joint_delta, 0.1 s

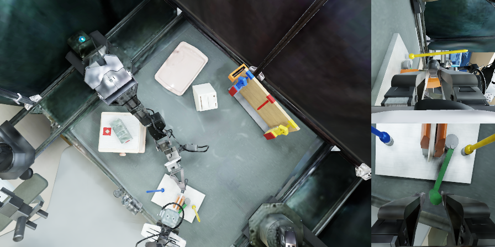R joints 45 24 5 -14 72 119, -253 -155 49, 30 2 -95, 37 -92 10, 25. L joints -6 38 26 15 -62 -94, -123 -97 89, -34 -94 -3, -5 -2 100, 11. Camera -29 -15 885, 11 10 -99, 69 -72 0

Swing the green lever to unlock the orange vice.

R493505496498499501499 L500500500500500500489
